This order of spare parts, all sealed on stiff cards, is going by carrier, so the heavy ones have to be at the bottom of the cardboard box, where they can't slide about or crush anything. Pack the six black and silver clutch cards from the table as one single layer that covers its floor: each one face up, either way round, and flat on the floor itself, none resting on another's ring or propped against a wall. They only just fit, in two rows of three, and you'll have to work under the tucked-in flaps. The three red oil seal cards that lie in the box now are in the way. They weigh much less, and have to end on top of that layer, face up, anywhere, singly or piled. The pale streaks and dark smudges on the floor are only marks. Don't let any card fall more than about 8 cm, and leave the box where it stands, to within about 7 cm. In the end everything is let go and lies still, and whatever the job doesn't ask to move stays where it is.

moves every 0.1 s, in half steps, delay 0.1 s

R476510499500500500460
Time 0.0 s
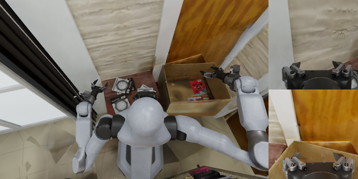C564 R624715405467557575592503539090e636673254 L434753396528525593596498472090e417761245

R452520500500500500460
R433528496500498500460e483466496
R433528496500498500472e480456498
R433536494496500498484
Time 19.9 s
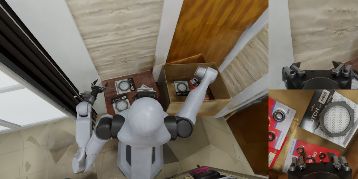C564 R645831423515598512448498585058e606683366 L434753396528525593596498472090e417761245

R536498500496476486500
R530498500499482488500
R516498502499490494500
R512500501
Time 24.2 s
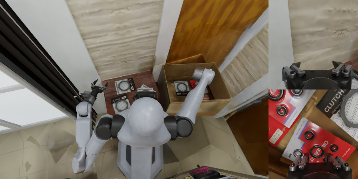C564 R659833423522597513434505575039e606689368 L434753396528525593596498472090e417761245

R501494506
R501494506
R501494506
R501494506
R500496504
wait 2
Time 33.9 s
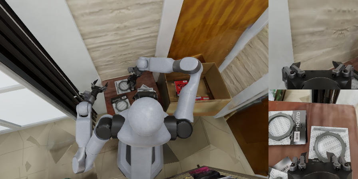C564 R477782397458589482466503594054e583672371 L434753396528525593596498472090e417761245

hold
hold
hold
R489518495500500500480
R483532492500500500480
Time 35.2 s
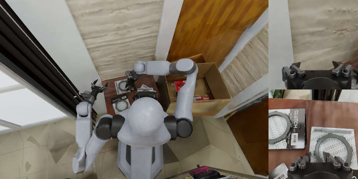C564 R472791395459589482466503594034e580680375 L434753396528525593596498472090e417761245

R494512499
R498508500e504516503
Re506514503
hold
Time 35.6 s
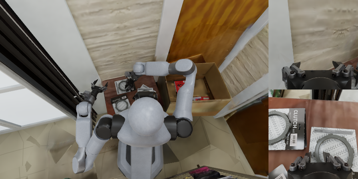C564 R471793394459589482466503594034e580682375 L434753396528525593596498472090e417761245

hold
hold
R500502500500500500466
R500502500500500500466
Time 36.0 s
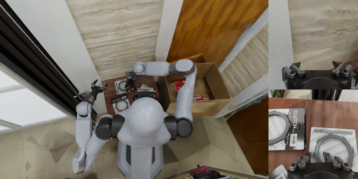C564 R471793395459589482466503594029e580682375 L434753396528525593596498472090e417761245

R500502498500500500476
R500500498500500500487
R500500498500500500487
R500500498500500500487
R504478500
R506458501
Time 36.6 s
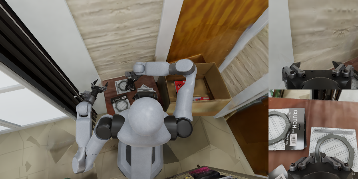C564 R471793394459589482466503594013e581682375 L434753396528525593596498472090e417761245

R511438509
R518432514
R520440514
R515448510
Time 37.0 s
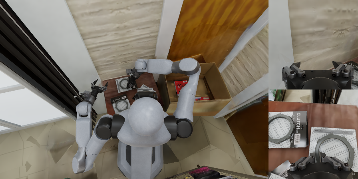C564 R475783395459589482466504594013e584677373 L434753396528525593596498472090e417761245

R507470505
R500484504
R498492500
R498492502
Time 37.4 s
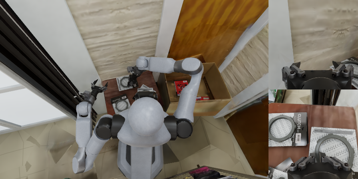C564 R477779396459589482466503594013e586674371 L434753396528525593596498472090e417761245

R496492502
R496492502
R496494502
R498496502
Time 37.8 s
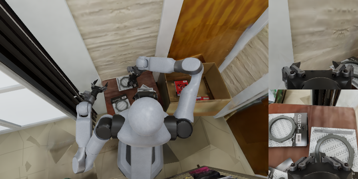C564 R476778396459589482466503594013e586674371 L434753396528525593596498472090e417761245

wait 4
R525490503500502500490
R549480504500504500490
R565476506500514500490
R564476500500520500490
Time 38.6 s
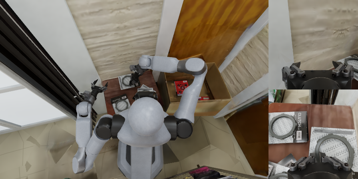C564 R482775398458589484469503595013e592671368 L434753396528525593596498472090e417761245

R566476500500526498490e553456455
R566476498500526498490e544448450
R571478502502528498490
R571480502500532498490
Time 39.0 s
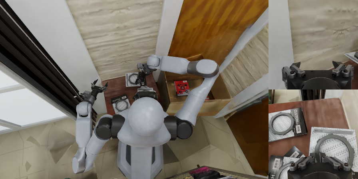C564 R495769400455589492488503599013e603664360 L434753396528525593596498472090e417761245

R568480498500532498490e539456443
R566480500500532498490e529444438
R573482501502534498490
R573484501502538498490
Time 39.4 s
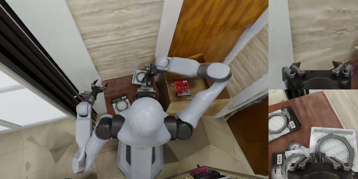C564 R509764402455589503512502599013e612657348 L434753396528525593596498472090e417761245

R570486498500538498490e527462436
R568486498500536498490e510450436
R575490503502536496490
R573492501500538498490
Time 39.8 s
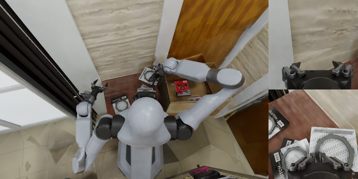C564 R524761405458589516539502592013e618651336 L434753396528525593596498472090e417761245

R570494500500538498490e507466443
R570494500500538498490e491452443
R577496503502538496490
R575498503502538498490
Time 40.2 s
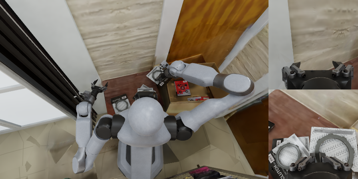C564 R540759407465589527564501577013e621645325 L434753396528525593596498472090e417761245

R572498499500538498490e482462454
R572500499500536498490e462446456
R579500503502536496490
R579504501500536496490
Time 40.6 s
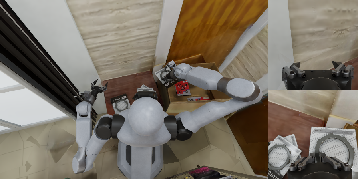C564 R556758409474589537582501557013e619639315 L434753396528525593596498472090e417761245

R573504501500532498490e473470473
R573504503500532498490e463464478
R577504501500530496490
R577506501500528498490
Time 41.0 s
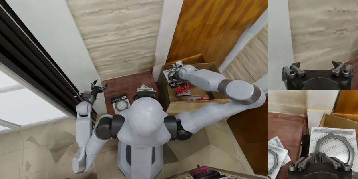C564 R571758410484589542593500536013e615635310 L434753396528525593596498472090e417761245

R573508503500526500490e484486488
R575508505500526498490e479484494
R577510505500518496490
R575514505500510498490
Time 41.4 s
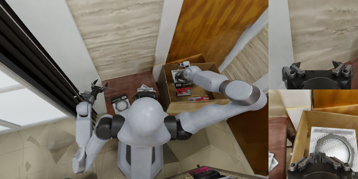C564 R587759410492590544598499519013e614633308 L434753396528525593596498472090e417761245

R573520505
R571522506e509506505
R569528506e503506512
R573534503
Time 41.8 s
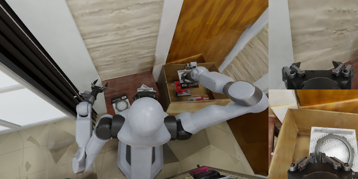C564 R600763412493589545599500516013e617636307 L434753396528525593596498472090e417761245

R569540502
R563542504
R559548505
R557552503
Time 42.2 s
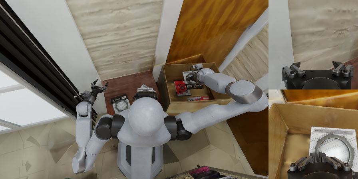C564 R613770413494589545599499516013e621640310 L434753396528525593596498472090e417761245

R553556502e519528528
R551558502
R546562500
R542566499
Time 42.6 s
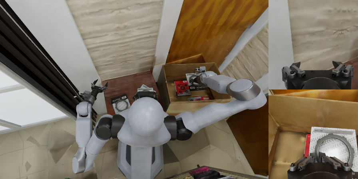C564 R622780415494589545599499516013e626646315 L434753396528525593596498472090e417761245

R536568500
R532568502
R529570503
R524572501
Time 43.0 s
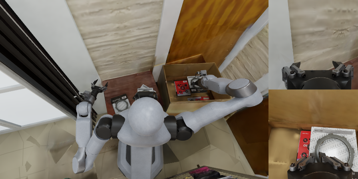C564 R629793416494589545599499515013e630655321 L434753396528525593596498472090e417761245

R522572499
R520572500
R523572505
R523572509
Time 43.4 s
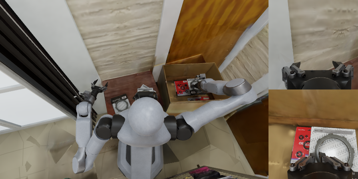C564 R633807417494589545599499515013e633664328 L434753396528525593596498472090e417761245

R528566517
R533562522
R540554531
R543548537
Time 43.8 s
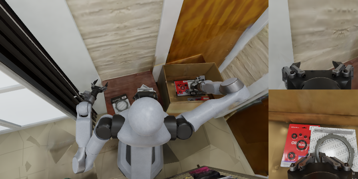C564 R638820421493589544599500515013e634675335 L434753396528525593596498472090e417761245

R544540545
R541536543
R529524527
R520526516
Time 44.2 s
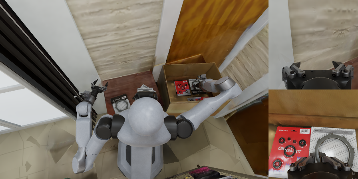C564 R646827429494589545599500515013e632684343 L434753396528525593596498472090e417761245

R514530512
R513532510
R511522509
R506520503
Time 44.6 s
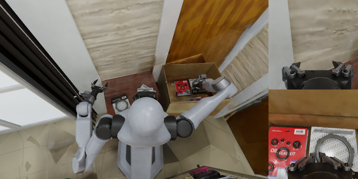C564 R649832431494589544599499515013e631689346 L434753396528525593596498472090e417761245

R502518502
R500518500
R500518500
R498518498
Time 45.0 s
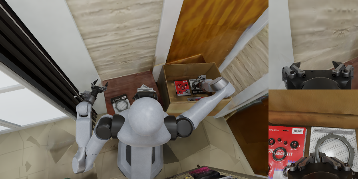C564 R649835432494589544599499515013e630692348 L434753396528525593596498472090e417761245

R500518496
R500514498
R500508498
R498504498
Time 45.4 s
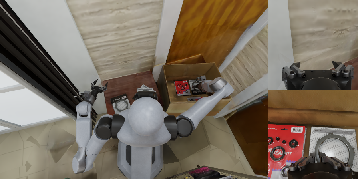C564 R650837432494589544599499515013e630694348 L434753396528525593596498472090e417761245

R498504498
R498504498
R498502498
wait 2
R498500498500500500540
R500500498500500500540
R500500498500500500540
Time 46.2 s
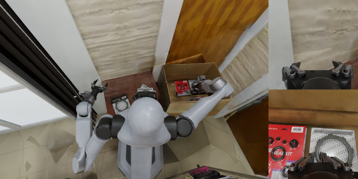C564 R649837432494589544599499515027e630694349 L434753396528525593596498472090e417761245

R500498498500500500529
R501478492494500499516
R502460484485498496508
R500462466477496491500
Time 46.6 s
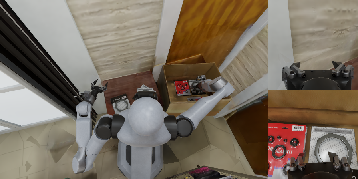C564 R650835430495591541599499515065e629691349 L434753396528525593596498472090e417761245

R493478444471494489500
R494490434466494488500
R496490434464494488500
R495488440464494488500
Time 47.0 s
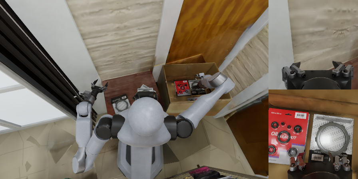C564 R649832419501598520598495519065e625683351 L434753396528525593596498472090e417761245

R497490442464494488500
R497492442464494488500
R501490441466494486500e428496555
R502492435466494486500e418500558
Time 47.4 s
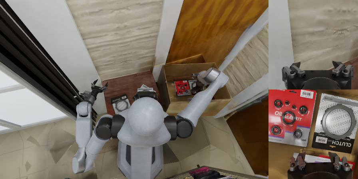C564 R648831406509599494597493525065e616681358 L434753396528525593596498472090e417761245

R504492433466494486500
R504496453477496493500
R502496468485498496500e451510528
R504494465485498494500e441508531
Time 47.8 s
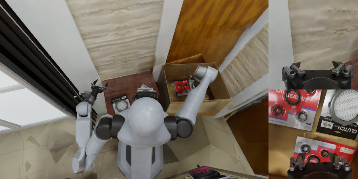C564 R648830395516596476595491530066e604681366 L434753396528525593596498472090e417761245

R503496461485496494500
R502500468489498495500
R501500474494500497500e460508519
R500498480e454508520
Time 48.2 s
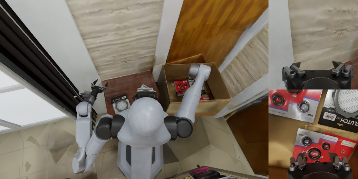C564 R648829389520593469594491532065e597682370 L434753396528525593596498472090e417761245

R503498477496500498500
R503498477
R498500480
R498498482e477500507
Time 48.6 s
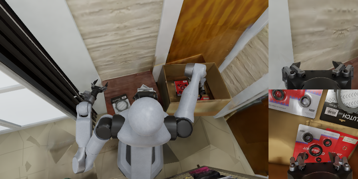C564 R648829385520592468594490532065e591682372 L434753396528525593596498472090e417761245

R499498488e473504509
R503500492
R501502492
R498502496
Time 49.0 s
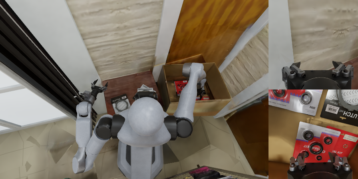C564 R649828384520593468594490532066e589683373 L434753396528525593596498472090e417761245

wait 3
R503518492
R508532487
R510536487
R509526493
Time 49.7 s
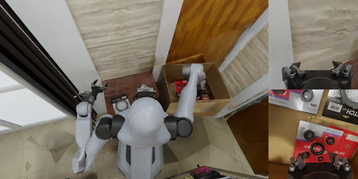C564 R649832382520592467594491532065e589685374 L434753396528525593596498472090e417761245

R506520497
R506516497
R506516497
R506516497e495518505
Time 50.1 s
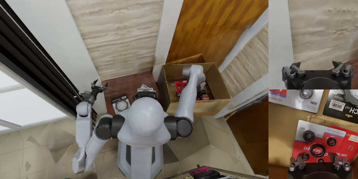C564 R650836381520592467594491532065e590689374 L434753396528525593596498472090e417761245

R506514497e493518505
R508512497
R506510499
R502506502
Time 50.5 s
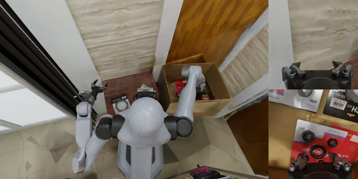C564 R651839380520592467594491532066e590691375 L434753396528525593596498472090e417761245

hold
hold
hold
hold
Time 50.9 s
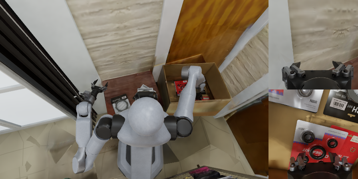C564 R651840380520592468594491532066e590692375 L434753396528525593596498472090e417761245

R502500500500500500460
R502500500500500500460
R500500500500500500460
R500500500500500502460
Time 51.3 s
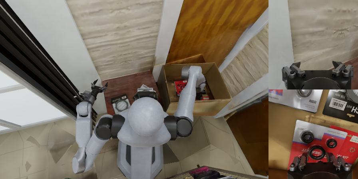C564 R651840380520592468594491532048e590692375 L434753396528525593596498472090e417761245

R500500500500500502460
R500500500500500500460
R498480500
R498460502
